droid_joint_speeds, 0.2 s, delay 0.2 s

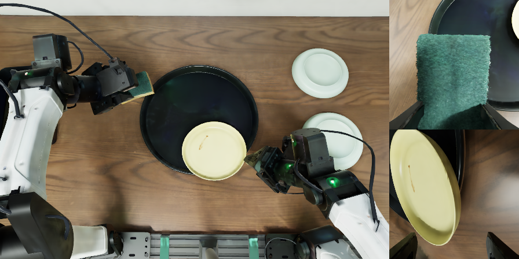R joints 15 58 28 -32 -27 58, 202 -119 90, 28 53 -80, -50 -63 -60, 57. L joints 9 92 74 -49 38 77, 374 208 189, 40 -55 -74, -91 -33 -25, 42. Camera 63 35 788, 32 0 -95, 1 -100 0

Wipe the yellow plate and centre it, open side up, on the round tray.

[0.16, 0.25, -0.11, 0.47, 0.10, 0.16, 0.44, 0.00, 0.00, 0.00, 0.00, 0.00, 0.00, 1.00]
